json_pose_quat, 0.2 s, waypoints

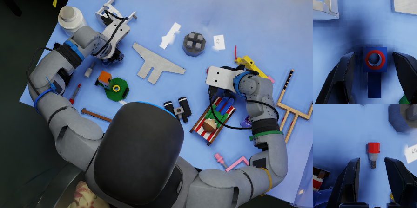R 325 -88 49, 25 53 -81, 92 12 37, 30. L 293 218 19, 28 -11 -95, -33 -95 1, 45. Camera -14 -32 1008, 20 8 -98, 36 -93 0
{"right": {"position": [0.325, -0.088, 0.049], "rotation": [0.071, -0.592, -0.744, -0.303], "gripper": 0.030}, "left": {"position": [0.293, 0.218, 0.019], "rotation": [0.029, 0.975, -0.163, 0.149], "gripper": 0.045}}

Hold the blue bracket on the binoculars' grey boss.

{"right": {"rotation": [0.072, -0.592, -0.743, -0.303], "gripper": 0.031}, "left": {"position": [0.293, 0.219, 0.018], "rotation": [0.028, 0.975, -0.166, 0.148]}}
